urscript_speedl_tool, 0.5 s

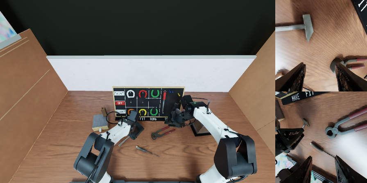R 185 678 361, -59 81 8, 80 59 -12, 34. L -4 781 350, 33 92 23, 69 -39 61, 42. Camera 849, -1 72 70, 100 2 0

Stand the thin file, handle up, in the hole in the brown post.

speedl(in_tool([0.000, 0.000, 0.000, 0.00, 0.00, 0.00]), a=5) # right
rq_move(163) # right
speedl(in_tool([-0.126, -0.094, -0.020, 0.54, -0.25, -0.73]), a=5) # left
rq_move(142) # left
